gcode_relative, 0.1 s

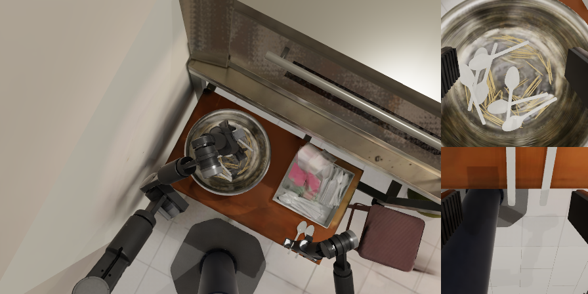R 343 -161 56, -21 -1 -98, 0 -100 1, 72. L 601 234 263, 26 -25 -93, -57 -82 6, 73. Camera 453 240 1517, 8 3 -100, 46 -89 1

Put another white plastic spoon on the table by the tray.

T1 G91 G1 X-0.1 Y-1.7 Z1.0 A0.0 B0.0 C0.0 S74.6
T2 G91 G1 X0.0 Y0.0 Z0.0 A0.0 B0.0 C0.0 S74.8
